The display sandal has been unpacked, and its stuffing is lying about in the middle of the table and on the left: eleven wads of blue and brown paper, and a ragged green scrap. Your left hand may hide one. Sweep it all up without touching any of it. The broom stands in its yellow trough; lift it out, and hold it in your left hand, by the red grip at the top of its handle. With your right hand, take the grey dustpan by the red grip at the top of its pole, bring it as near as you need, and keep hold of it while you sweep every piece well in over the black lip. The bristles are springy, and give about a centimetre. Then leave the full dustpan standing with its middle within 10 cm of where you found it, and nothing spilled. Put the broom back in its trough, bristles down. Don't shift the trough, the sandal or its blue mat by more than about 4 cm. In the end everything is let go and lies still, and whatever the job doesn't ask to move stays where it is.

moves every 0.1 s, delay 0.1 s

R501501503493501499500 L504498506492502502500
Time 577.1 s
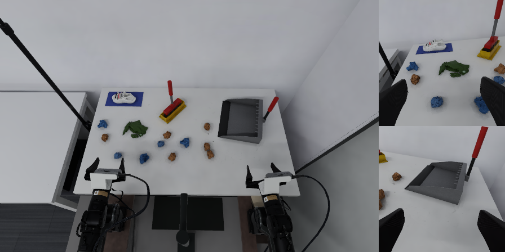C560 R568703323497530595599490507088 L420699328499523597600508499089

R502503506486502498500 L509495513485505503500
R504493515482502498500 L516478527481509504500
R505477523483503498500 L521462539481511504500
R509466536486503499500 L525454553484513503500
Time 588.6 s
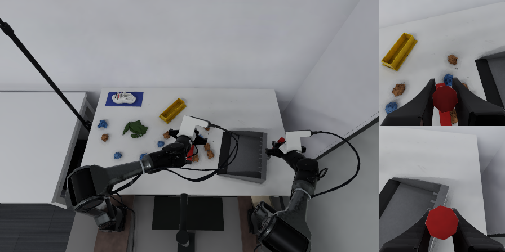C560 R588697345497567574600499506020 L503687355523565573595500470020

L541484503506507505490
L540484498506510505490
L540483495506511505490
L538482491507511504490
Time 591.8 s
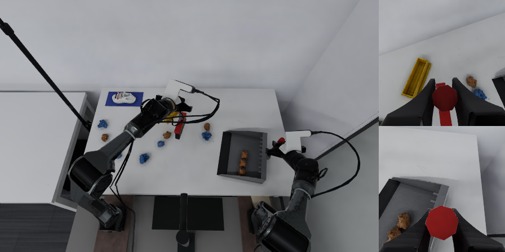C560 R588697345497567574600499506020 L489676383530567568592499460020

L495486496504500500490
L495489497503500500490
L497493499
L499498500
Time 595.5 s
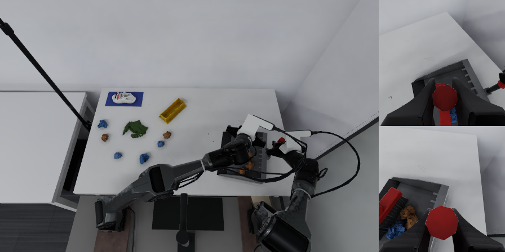C560 R588697345497567574600498506020 L555683352538564567587499452020

L447449510504496501490
L435457515504496501490
L429470517504497502490
L424488518503497503490
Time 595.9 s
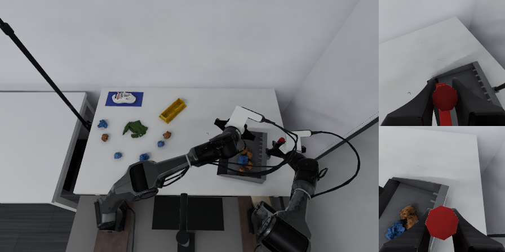C560 R588697345497567574600498506020 L541672354536563568589499454020

L422500519502497504490
L421505519501497504490
L422506518501497504490
L422505517501497504490
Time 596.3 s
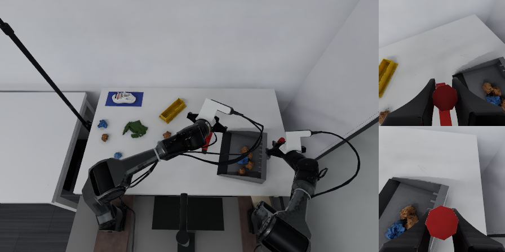C560 R588697345497567574600498506020 L516672361533564569590500457020

L423506517501498504490
L424508517500498504490
L425509517500498504490
L427509516499498503490
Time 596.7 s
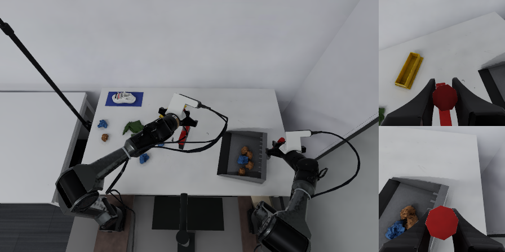C560 R588697345497567574600498506020 L490672367530564570592501460020

L429509516498499503490
L438509514498499502490
L447508512
L462508510498500500490
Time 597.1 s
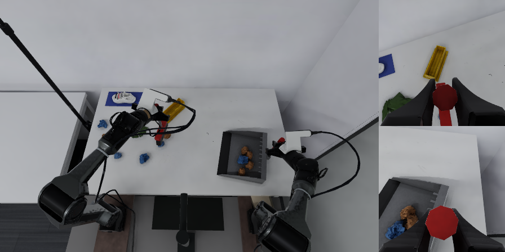C560 R588697345497567574600498506020 L465674373526566571593502463020

L474507508
L488506505
L497505503
L502505502
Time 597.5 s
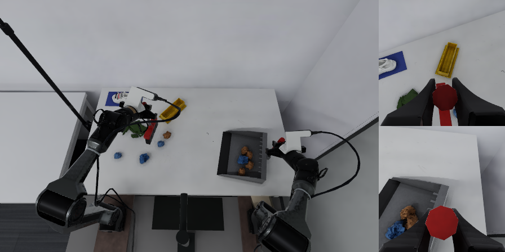C560 R588697345497567574600498506020 L456674374526566570593503463020

L504505502
L504505502
L504505502
L504505502
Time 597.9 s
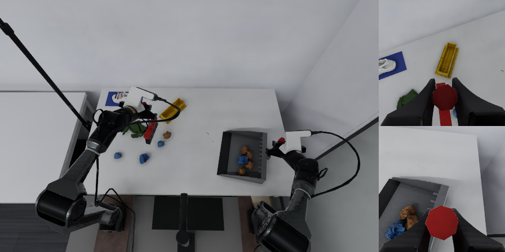C560 R588697345497567574600498506020 L456674374527566570592502462020

L503505502
L501504502
L501504502
L500502501
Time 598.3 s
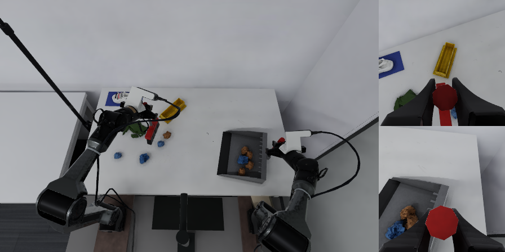C560 R588697345497567574600498506020 L457675375528567569592501462020

hold
hold
hold
L500512500
L500525501500502500490
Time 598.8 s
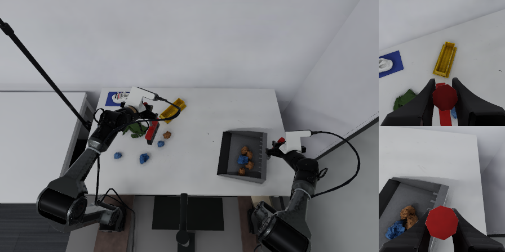C560 R588697345497567574600498506020 L457676375528567569592501462020

L501536500500503500490
L501541499500505500490
L512528497500504500490
L522513496501503500490
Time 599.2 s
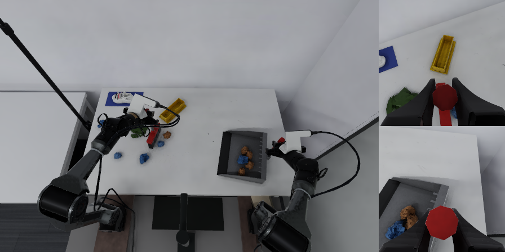C560 R588697345497567574600498506020 L457687374531567568591500458020

L538502491501503499490
L550501486500504500490
L555502483499504500490
L556500482
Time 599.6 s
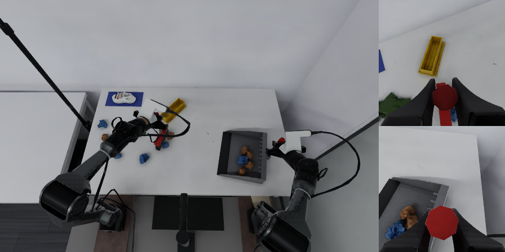C560 R588697345497567574600498506020 L469688371533566568589502454020

L554499482
L552498481500500501490
L549497482501499502490
L548496483502498503490
